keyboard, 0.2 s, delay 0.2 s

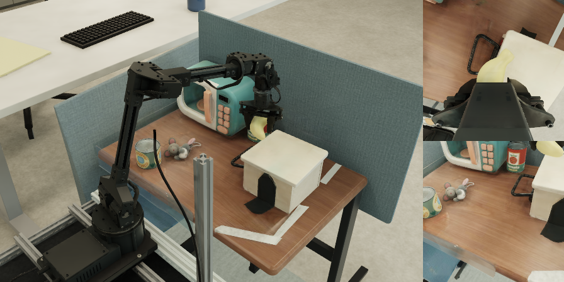R 112 581 888, 3 100 0, 94 -2 -35, 42. Camera 734, 0 58 82, 100 0 0

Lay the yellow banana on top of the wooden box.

> d19 f1 s15 x7
